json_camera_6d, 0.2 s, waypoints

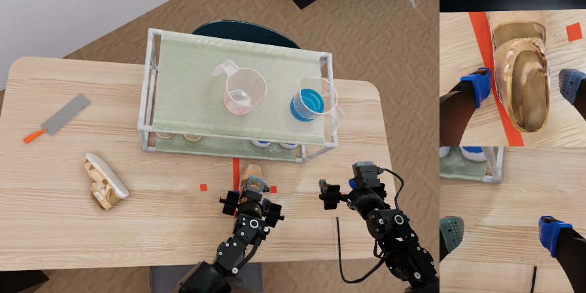R 302 94 783, -18 -31 94, 98 -1 18, 77. L 85 143 838, 7 -19 98, 96 27 -1, 70. Camera 864, 17 -27 -95
{"right": {"position": [0.302, 0.094, 0.783], "rotation": [0.046, -0.952, -0.302, 0.983, -0.010, 0.182], "gripper": 0.077}, "left": {"position": [0.085, 0.143, 0.838], "rotation": [0.266, -0.943, -0.200, 0.961, 0.275, -0.014], "gripper": 0.070}}

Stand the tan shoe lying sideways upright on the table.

{"right": {"position": [0.300, 0.096, 0.781], "rotation": [0.044, -0.953, -0.301, 0.984, -0.011, 0.179], "gripper": 0.077}, "left": {"position": [0.092, 0.142, 0.811], "rotation": [0.271, -0.940, -0.209, 0.959, 0.282, -0.022], "gripper": 0.071}}
